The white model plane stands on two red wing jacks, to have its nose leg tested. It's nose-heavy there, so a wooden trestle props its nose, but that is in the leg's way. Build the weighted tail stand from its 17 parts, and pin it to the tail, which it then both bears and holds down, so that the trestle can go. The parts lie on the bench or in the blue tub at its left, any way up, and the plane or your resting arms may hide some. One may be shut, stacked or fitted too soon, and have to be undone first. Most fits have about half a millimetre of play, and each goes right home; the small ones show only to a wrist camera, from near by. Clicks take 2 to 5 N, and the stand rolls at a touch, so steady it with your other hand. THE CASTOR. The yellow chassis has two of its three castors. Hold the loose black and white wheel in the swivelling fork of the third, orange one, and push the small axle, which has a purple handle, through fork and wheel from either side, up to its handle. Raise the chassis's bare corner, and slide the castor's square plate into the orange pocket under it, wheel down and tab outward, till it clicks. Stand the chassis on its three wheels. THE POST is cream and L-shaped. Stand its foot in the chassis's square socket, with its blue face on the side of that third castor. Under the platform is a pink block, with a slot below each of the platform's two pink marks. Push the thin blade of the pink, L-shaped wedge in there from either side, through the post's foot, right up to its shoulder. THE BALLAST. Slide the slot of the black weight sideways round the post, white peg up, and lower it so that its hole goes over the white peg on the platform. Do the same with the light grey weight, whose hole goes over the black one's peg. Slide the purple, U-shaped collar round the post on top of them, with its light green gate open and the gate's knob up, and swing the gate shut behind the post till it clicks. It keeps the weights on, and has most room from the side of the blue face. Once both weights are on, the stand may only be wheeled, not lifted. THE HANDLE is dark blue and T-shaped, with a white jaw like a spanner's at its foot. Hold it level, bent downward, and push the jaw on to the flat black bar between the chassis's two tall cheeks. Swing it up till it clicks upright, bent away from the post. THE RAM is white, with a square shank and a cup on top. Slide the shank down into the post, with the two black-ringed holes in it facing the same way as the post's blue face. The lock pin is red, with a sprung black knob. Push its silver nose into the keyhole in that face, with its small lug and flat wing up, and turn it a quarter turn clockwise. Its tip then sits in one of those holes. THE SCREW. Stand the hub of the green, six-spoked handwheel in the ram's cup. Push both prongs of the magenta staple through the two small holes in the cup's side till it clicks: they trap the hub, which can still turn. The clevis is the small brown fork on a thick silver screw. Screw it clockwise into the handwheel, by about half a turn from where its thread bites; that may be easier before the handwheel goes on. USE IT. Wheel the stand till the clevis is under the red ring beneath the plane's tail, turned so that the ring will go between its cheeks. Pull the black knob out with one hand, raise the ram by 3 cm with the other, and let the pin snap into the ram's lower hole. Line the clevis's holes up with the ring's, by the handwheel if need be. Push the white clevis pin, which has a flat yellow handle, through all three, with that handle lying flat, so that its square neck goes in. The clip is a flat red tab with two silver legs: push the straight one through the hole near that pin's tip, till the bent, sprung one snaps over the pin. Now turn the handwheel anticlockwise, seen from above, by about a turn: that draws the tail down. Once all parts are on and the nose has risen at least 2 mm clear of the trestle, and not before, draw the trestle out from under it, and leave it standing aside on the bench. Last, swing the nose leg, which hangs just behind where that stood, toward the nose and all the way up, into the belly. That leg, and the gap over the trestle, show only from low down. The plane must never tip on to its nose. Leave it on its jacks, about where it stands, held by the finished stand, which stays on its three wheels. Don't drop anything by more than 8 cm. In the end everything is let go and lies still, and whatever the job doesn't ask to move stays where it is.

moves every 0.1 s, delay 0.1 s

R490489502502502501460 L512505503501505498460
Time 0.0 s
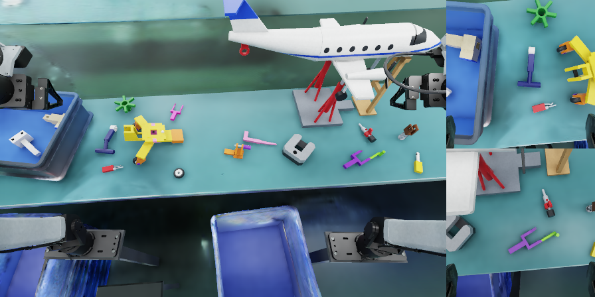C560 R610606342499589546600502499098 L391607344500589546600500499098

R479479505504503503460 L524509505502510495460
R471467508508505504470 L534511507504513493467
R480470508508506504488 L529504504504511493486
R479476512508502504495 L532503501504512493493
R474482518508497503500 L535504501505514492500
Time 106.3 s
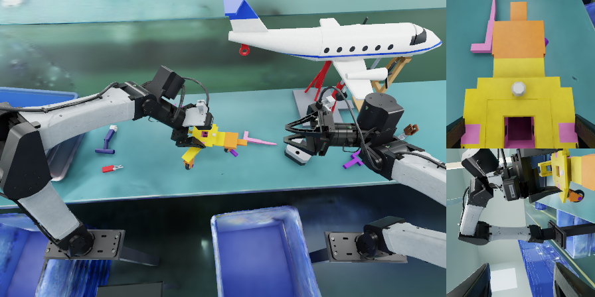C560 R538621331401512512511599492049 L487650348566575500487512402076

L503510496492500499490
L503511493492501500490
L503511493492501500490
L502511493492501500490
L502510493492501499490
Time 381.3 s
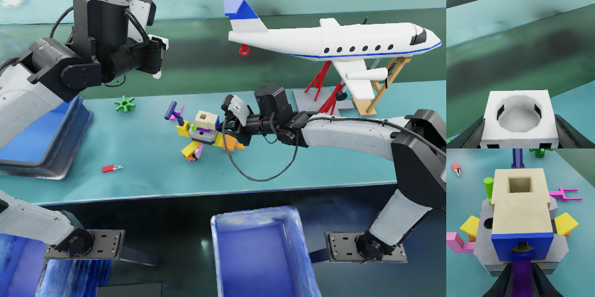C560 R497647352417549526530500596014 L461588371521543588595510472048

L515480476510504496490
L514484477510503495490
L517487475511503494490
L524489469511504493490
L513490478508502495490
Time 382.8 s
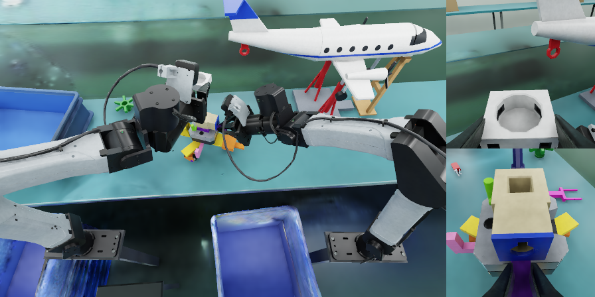C560 R497647352417549526530500596014 L485602355531516594595499468048

L501515498
L502516498499499501490
L502514498
L502511499
L502510499
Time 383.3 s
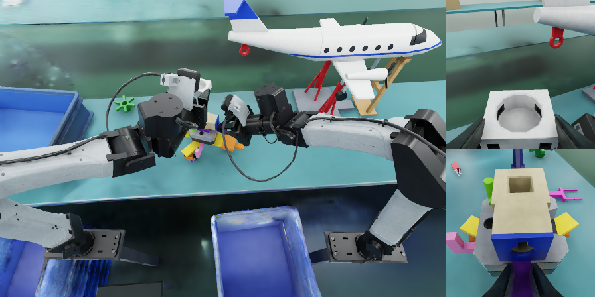C560 R497647352417549526530500596014 L485607355530517594595500469048

L502511499500499500490
L502510499
L502507499
L502504499
L502502499
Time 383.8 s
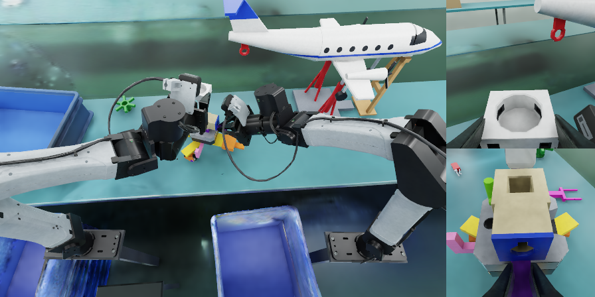C560 R497647352417549526530500596014 L485610355530517594595500470048

L502502499
L501502499
L502502499
L501502499
hold
hold
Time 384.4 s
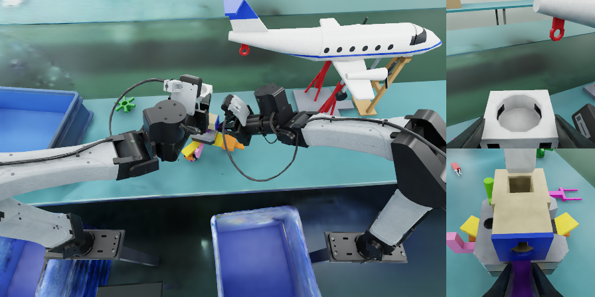C560 R497647352417549526530500596014 L486611354529517594595500470048

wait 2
L499502501499499501490
L497504503
L497506503
L497507503
L497506503499499501490
L498504503
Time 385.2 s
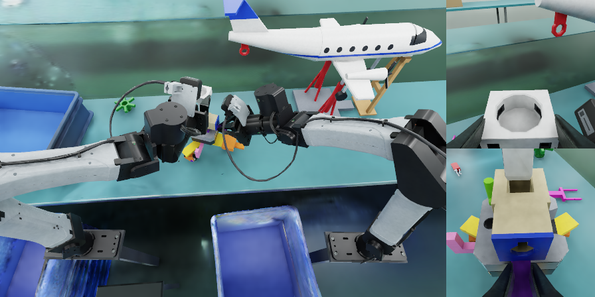C560 R497647352417549526530500596014 L485613354529518594596500471048

L498503502
L498504502
L498503502
L498502503
L497500503
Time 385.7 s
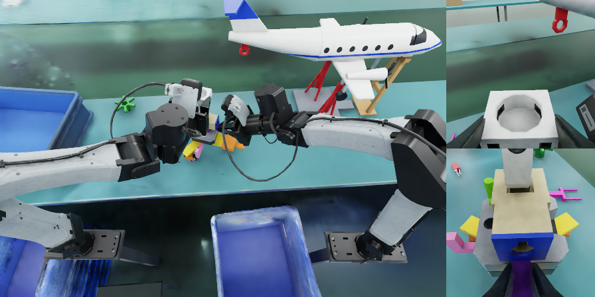C560 R497647352417549526530500596014 L485614354529518594596501471048

L497500503
L497500503
L498500502
L499499502
hold
L499500501
L499500502
L498501502
L498502502500499500490
L499503501
L500504500
L500504500
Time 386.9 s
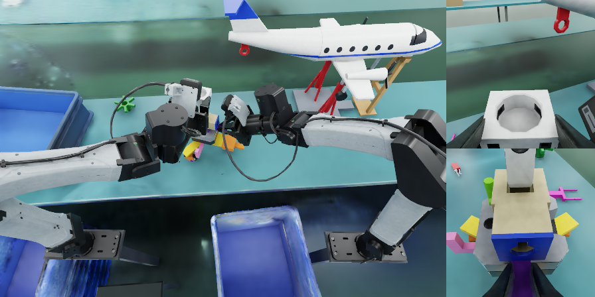C560 R497647352417549526530500596014 L485614355528518594596500471048

L500504500
L500504499
L500505499
L501506499
L501507499
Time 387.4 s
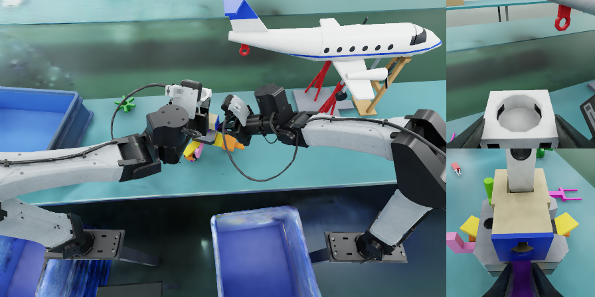C560 R497647352417549526530500596014 L485615355528518594596500472048

L501507498
L501508498
L501508498
L501509499
L501508499
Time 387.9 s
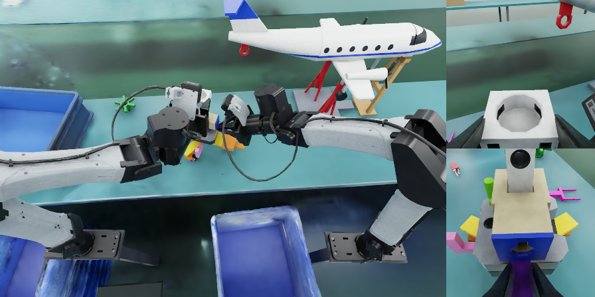C560 R497647353417549526530500595014 L485617355527518595596500472048

L501504499
L501502499
hold
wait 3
L499503500500500500509
L498505501
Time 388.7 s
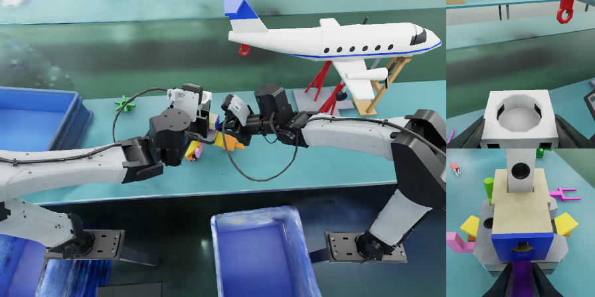C560 R497647353417549526530500595014 L485618355527518595596500472048

L499507502
L500508501
L501509500
L501508500
L501509500
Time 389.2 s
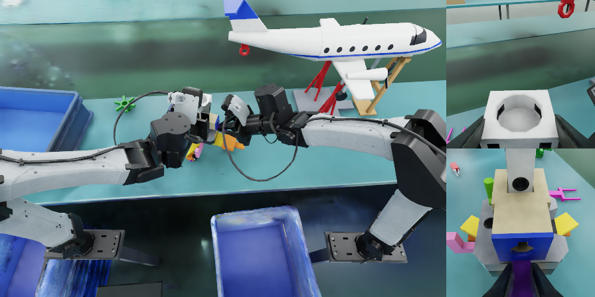C560 R497647353417549526530500595014 L485621355527518595596500472048

L501510500
L501511500
L501511500
L501510500
L502510500
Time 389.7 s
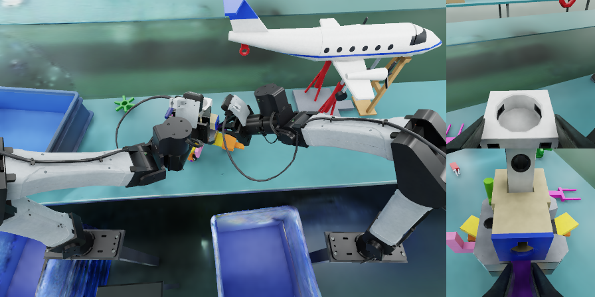C560 R497647353417549526530500595014 L485625355527518595596500472048

L502510499
L501511499
L501513500
L501515500499501502500
L501515500
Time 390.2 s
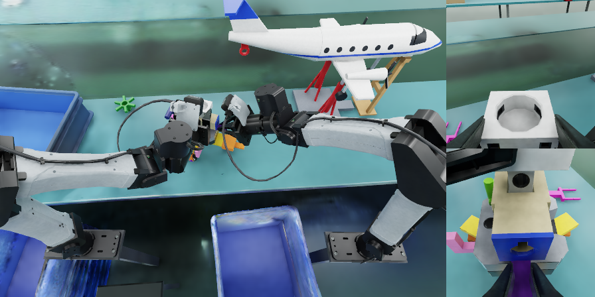C560 R497647353417549526530500595014 L485627355527517595596499473048

L501515500
L501513500
L502512499
L502512499
L502512499
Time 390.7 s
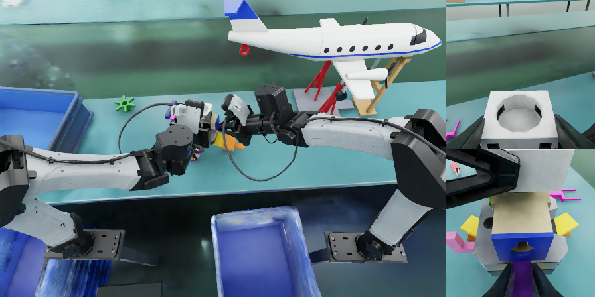C560 R497647353417549526530500595014 L485630355527517595596499473048

L501512500
L501509500
L501508499
L501506499
L501506499
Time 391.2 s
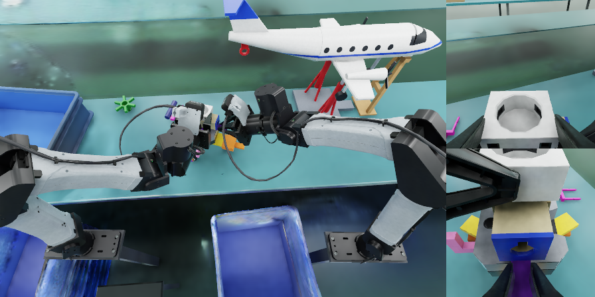C560 R497647353417549526530500595014 L485632355527517595596499473048

L501506500
L501506500
L501506500
L501506499
L501505499
L501504499
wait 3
R500500500500500500514
R500500500500500500511
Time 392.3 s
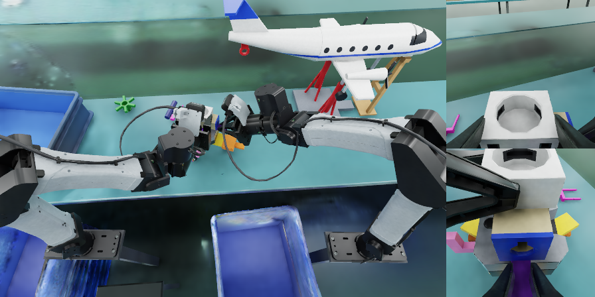C560 R497647353417549526530500595015 L485633355527518595596500472048

R500500500500500500507
R501501501
R502502502
R502501502
R502502502501502499521
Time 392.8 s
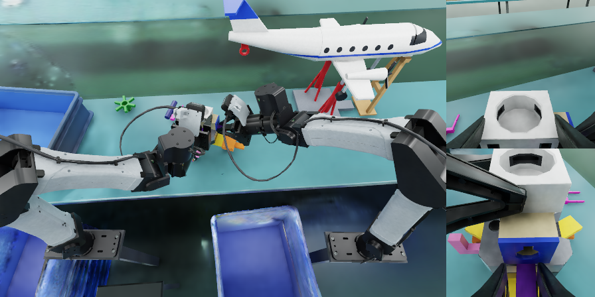C560 R496646352416548524528501596024 L485633355527518594596500472048

R502502502501502499521
R501502502501502499510
R501502501
R501502500
R501502500
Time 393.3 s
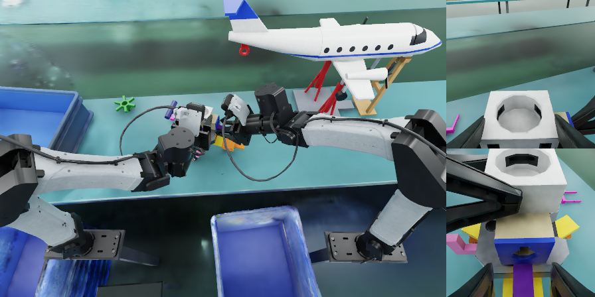C560 R496646352417549526530499595044 L485634355527518594596500472048

R501502499
R501503499
R514496496
R526488493
R523487495
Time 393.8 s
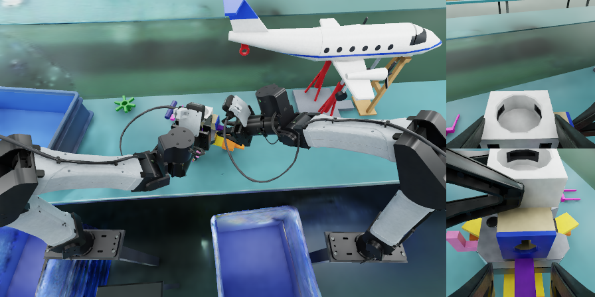C560 R498646351417549526530499595044 L485634355527518594596500472048

R524485496
R526491494
R531494488497499498500
R532490486498498498500
R533490481498498499509
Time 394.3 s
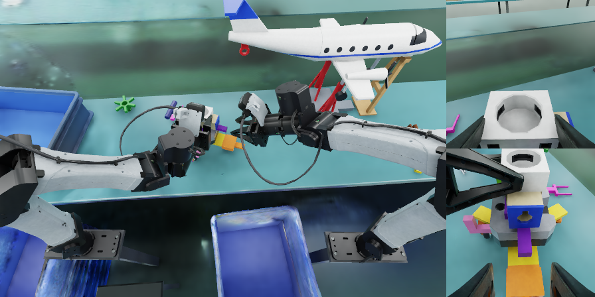C560 R509639347418550528531499595044 L485634355527518594596500472048

R535492479499498499509
R535494477499498499505
R526497483
R528499488499499500500
R535504490498501500500
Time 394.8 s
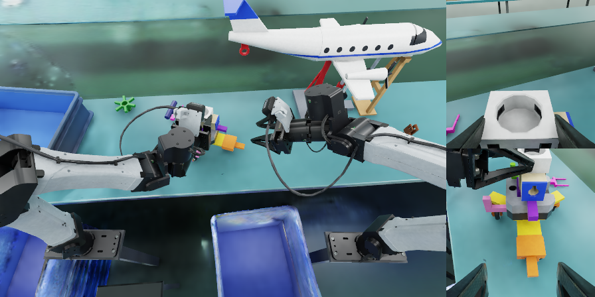C560 R522634339418550528531497595053 L485634355527518594596500472048

R542505490499503500500
R528503493
R527506498499503501500
R533512501497506500500
R541515503497509500500
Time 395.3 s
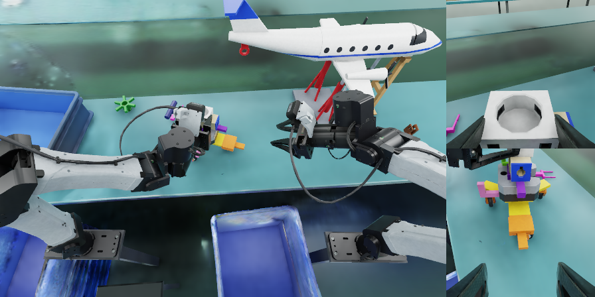C560 R536634337420549535538495593053 L485634355527518594596500472048

R530510502497506501500
R530511503497507501500
R534515504497508501500
R540517505497511501500
R529513503497508501500
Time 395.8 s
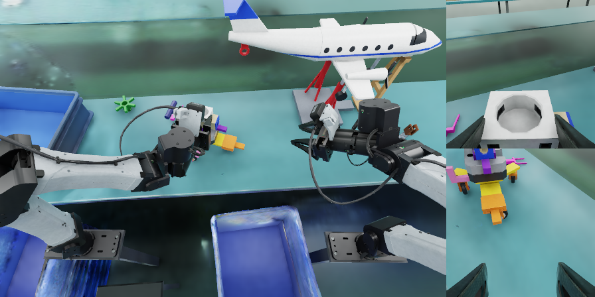C560 R552637340426548547552495585053 L485634355527518594596500472048

R529512502498508502500
R533514502498510502500
R539516503498512502500
R528511503498508502500
R528511502499508502500
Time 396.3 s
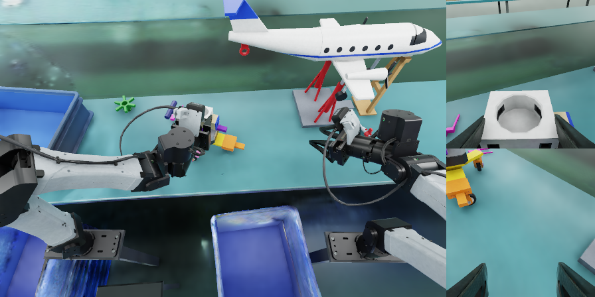C560 R567642342436548560566495575053 L485634355527518594596500472048

R532513500499510503500
R538516499499513503500
R538516498499514503500
R539516497500514503500
R537516496500513503500
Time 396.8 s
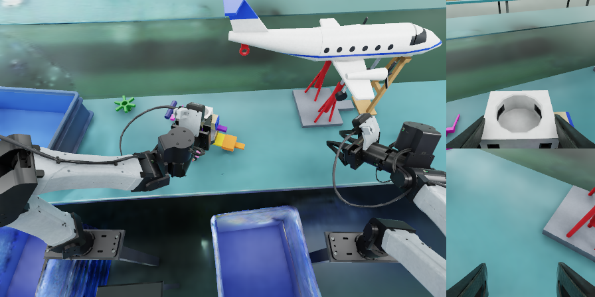C560 R583646342449546573580495559053 L485634355527518594596500472048

R536517493499513503500
R536517492499513503500
R534515492500513502500
R534514492501513502500
R536515491501513502500
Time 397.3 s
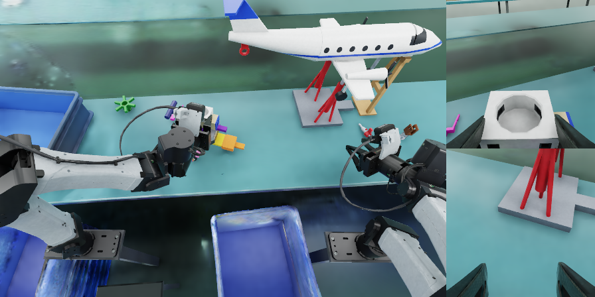C560 R600651340468544584592494538053 L485634355527518594596500472048

R536515491501513502500
R536514494500511502500
R536515497498509503500
R537516499497508503500
R525512499498504503500
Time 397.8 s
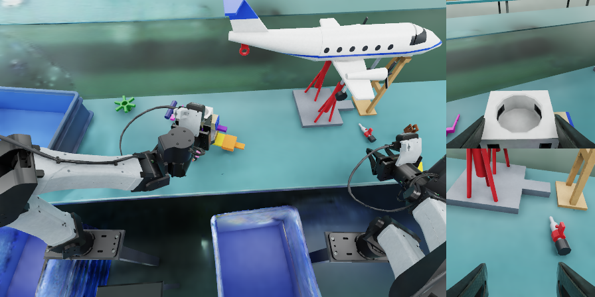C560 R617656339488541590598491517053 L485634355527518594596500472048

R521509510499498503500
R521508522499494503500
R523508527498493503500
R520509524499493502500
R516508520501494501500
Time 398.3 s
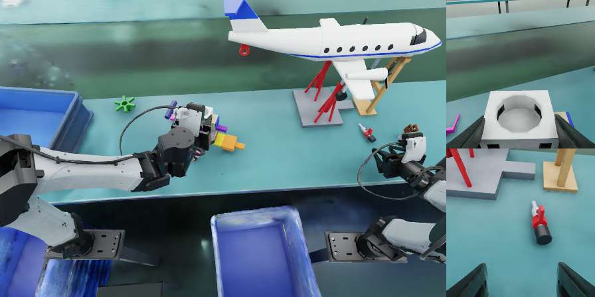C560 R626663344486546588598496518053 L485634355527518594596500472048

R512509516500495502500
R510508513500495503500
R509505512501496502500
R508504511501496502500
R507504510501497502500
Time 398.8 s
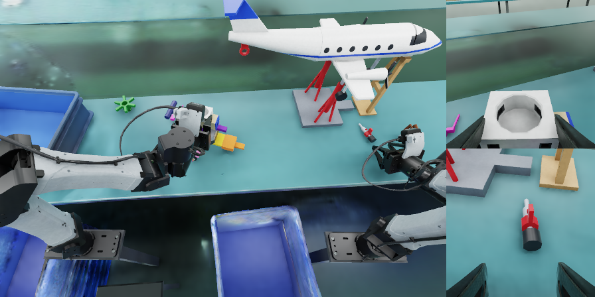C560 R630667348482548586598497522053 L485634355527518594596500472048

R507503510501497502500
R507504510501497503500
R507504510501497503500
R505502508501497502500
R504500506501497502500
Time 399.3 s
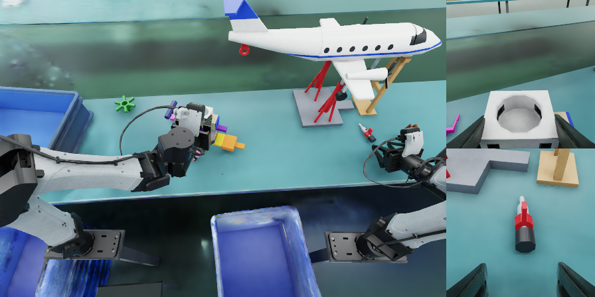C560 R632670350481548585597498523053 L485634355527518594596500472048

R504499505502497502500
R503500505501498502500
R502500504501498503500
R502500504501498503500
R501500503
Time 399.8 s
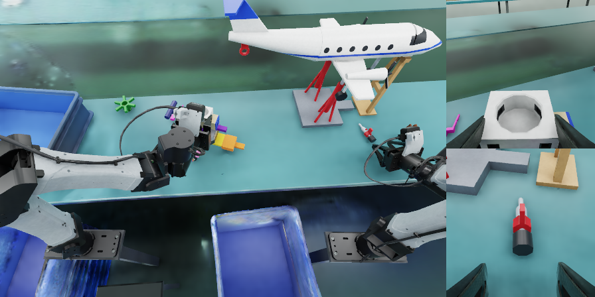C560 R632670351479548585597498525053 L485634355527518594596500472048

hold
hold
hold
hold
hold
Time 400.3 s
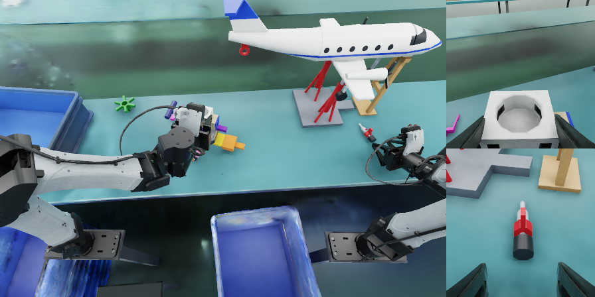C560 R632670352477546586597499526053 L485634355527518594596500472048

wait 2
R500504507499501499500
R499508514
R500508513
R498509513498502501500
R498509512498503501500
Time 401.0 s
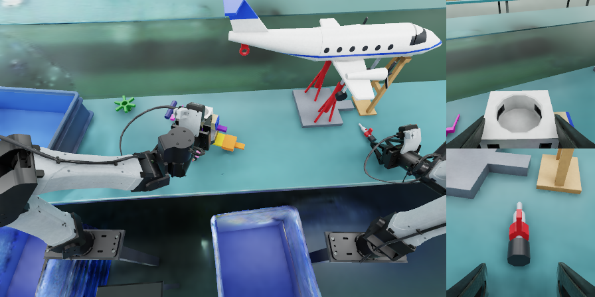C560 R632672355477546586596498526053 L485634355527518594596500472048

R497509512498502501500
R496509510498502501500
R497507510498502500500
R497507509498502501500
R498507509498503501500
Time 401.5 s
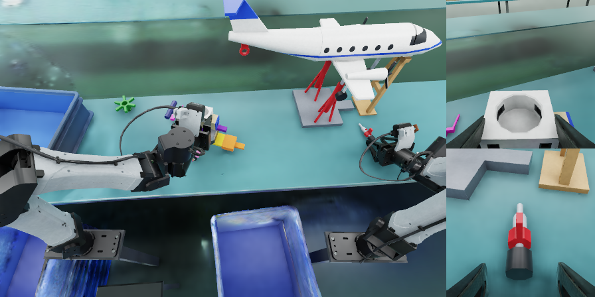C560 R631675358477547585596499527053 L485634355527518594596500472048

R499506507498503501500
R498505507
R499504507
R499503506
R499502504
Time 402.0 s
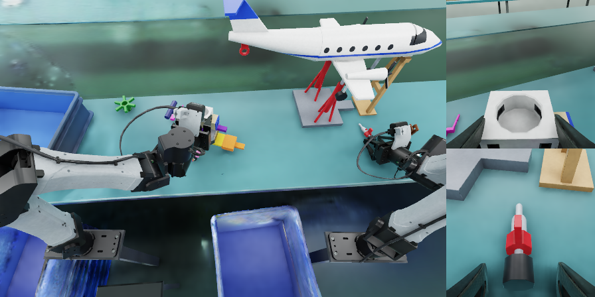C560 R631677360477548585597500526053 L485634355527518594596500472048

R499501503
R499500503
hold
R500501501500501500483
R500500500500500499483
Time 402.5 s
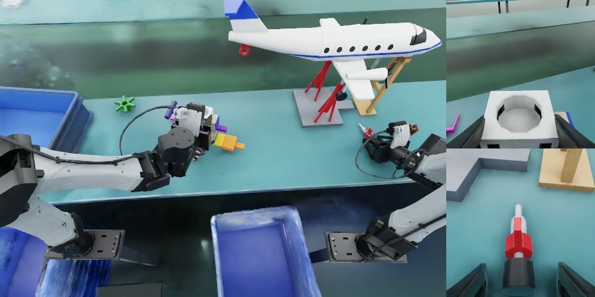C560 R631677361478548585597500524049 L485634355527518594596500472048

R499501499500500500492
R499501499
R498501499
R499501499
R499501499499500500485
R499501499499500500485
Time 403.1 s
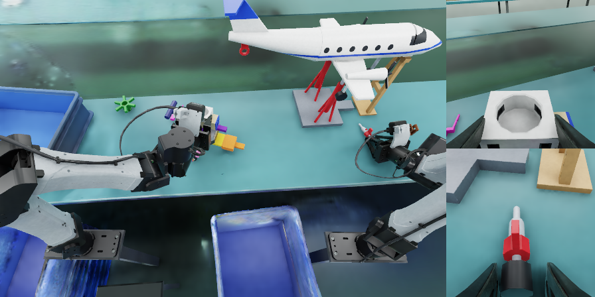C560 R631677362479548585597500524033 L485634355527518594596500472048

R499501499500500500493
hold
R499501498
R499501498
R499501498500500500486
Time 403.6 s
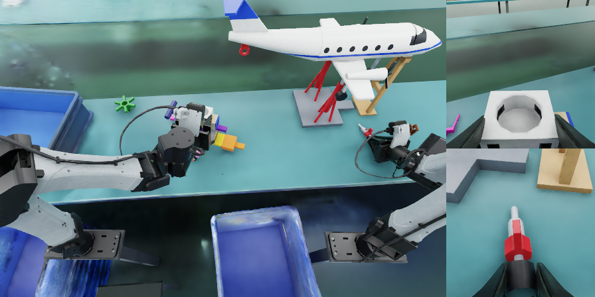C560 R631677362479548585597500524022 L485634355527518594596500472048

R499501498500500500486
R499501498499500500489
R499501499499499500489
R499501499500500500489
hold
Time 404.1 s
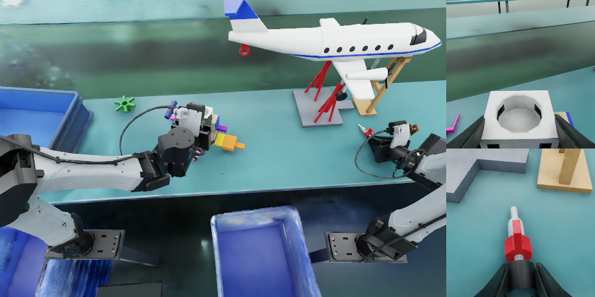C560 R631677362479548585597500524021 L485634355527518594596500472048

hold
hold
hold
R498489495497500502490
R496478491496500503490
R491465481498499501490
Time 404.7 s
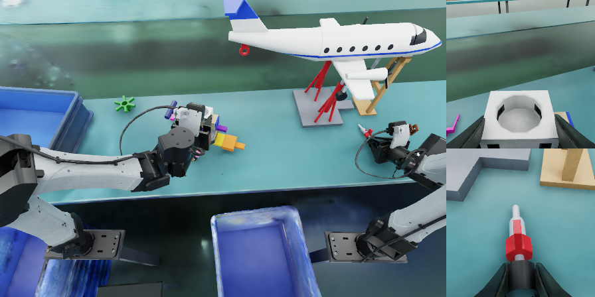C560 R629677360477551583597504524021 L485634355527518594596500472048

R488456475503498496490
R484459471506496494490
R483467471507496494490
R480475471506495495490
R486481482505496496490
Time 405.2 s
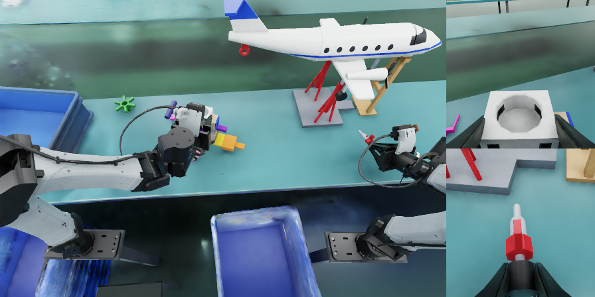C560 R621666347475555580596506526020 L485634355527518594596500472048

R480481491507493495490
R471482495507491496490
R461482494506489496490
R473485498505492497490
R474487502504493498490
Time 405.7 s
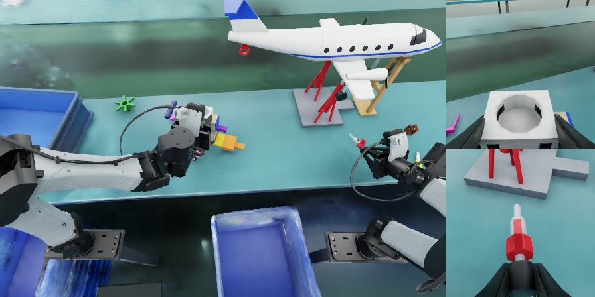C560 R610661341470552580593499536020 L485634355527518594596500472048

R469490504502492500490
R461488504502491500490
R474490504501495501490
R475488504502496501490
R471486506503495501490
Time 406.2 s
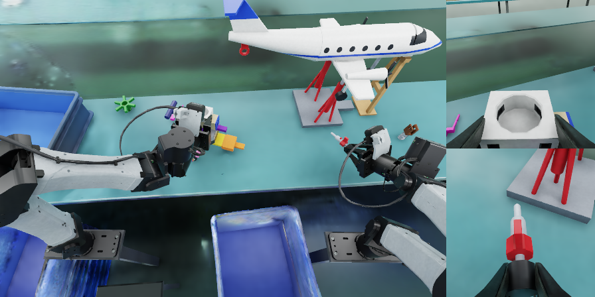C560 R596658341459551576587497549020 L485634355527518594596500472048

R463482507504492501490
R475485506503496502490
R475483505503496503490
R471478506505495503490
R463475505506493503490
